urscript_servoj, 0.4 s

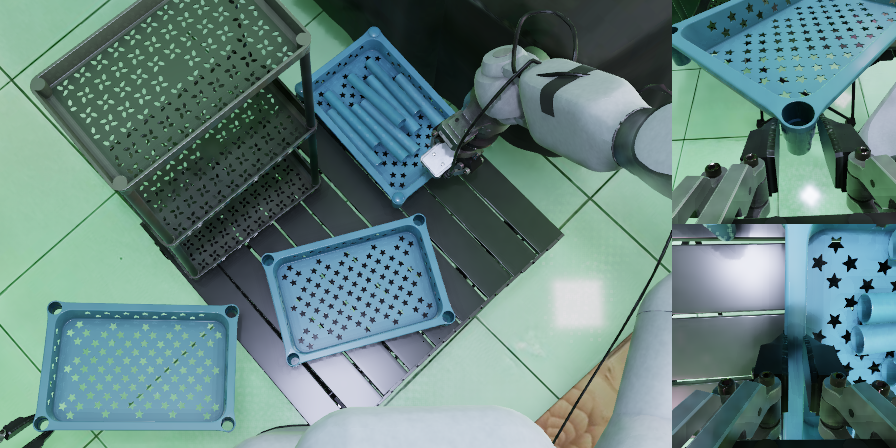R joints 25 70 -111 62 31 15 -40, 507 -123 58, -6 22 -97, 77 63 9, 12. L joints 142 -51 -77 -91 -36 -28 66, 94 458 191, 53 -55 -64, -71 -70 1, 24. Camera 103 47 1340, 24 0 -97, -1 -100 0
servoj([0.4362, 1.2243, -1.9368, 1.0898, 0.5358, 0.2597, -0.7014]) # right
rq_move(224) # right
servoj([2.4764, -0.8979, -1.3414, -1.5957, -0.6297, -0.4862, 1.1487]) # left
rq_move(193) # left

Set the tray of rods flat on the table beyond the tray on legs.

servoj([0.3905, 1.2366, -1.9388, 1.0297, 0.5297, 0.2868, -0.6878]) # right
rq_move(255) # right
rq_move(255) # left
